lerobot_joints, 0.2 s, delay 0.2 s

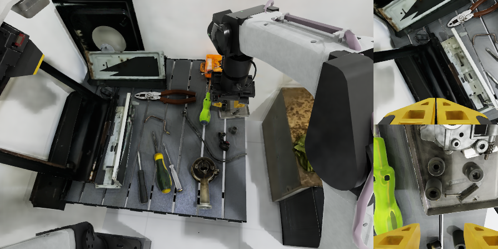R joints 25 125 101 -65 1 25, 385 -47 62, 2 1 -100, 1 -100 -1, 33. L joints 18 80 98 -84 11 42, 281 290 312, 45 -5 -89, -39 -91 -15, 0. Camera 55 2 558, 46 10 -88, 11 -99 -6
{"right_j1.pos": 25.5, "right_j2.pos": 125.2, "right_j3.pos": 101.4, "right_j4.pos": -64.8, "right_j5.pos": 0.6, "right_j6.pos": 25.1, "right_grip.pos": 35, "left_j1.pos": 18.3, "left_j2.pos": 79.6, "left_j3.pos": 98.3, "left_j4.pos": -84.0, "left_j5.pos": 11.5, "left_j6.pos": 41.6, "left_grip.pos": 0}

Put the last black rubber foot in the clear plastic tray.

{"right_j1.pos": 25.8, "right_j2.pos": 115.4, "right_j3.pos": 87.4, "right_j4.pos": -59.0, "right_j5.pos": 0.5, "right_j6.pos": 39.2, "right_grip.pos": 38, "left_j1.pos": 18.3, "left_j2.pos": 79.6, "left_j3.pos": 98.3, "left_j4.pos": -84.0, "left_j5.pos": 11.5, "left_j6.pos": 41.6, "left_grip.pos": 0}
